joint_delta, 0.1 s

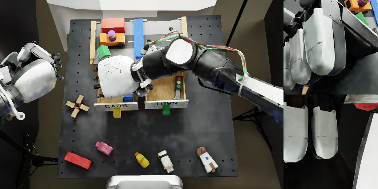R joints -8 -90 83 -123 43 22, 420 60 88, -35 -2 -94, 2 -100 1, 20, tips 39 95 67, 41 49 72, 22 74 4, 36 74 -10, 49 73 -28. L joints 39 -28 53 49 -32 101, 485 294 184, 75 35 -56, 36 -93 -9, 32, tips 25 -100 84, 23 -41 86, 23 -73 23, 39 -70 12, 57 -68 2. Camera 129 -10 839, 35 4 -94, 0 -100 -5

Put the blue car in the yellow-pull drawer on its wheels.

R500496505501500498514t500501500i500499500 L500500500500500500506t500501500
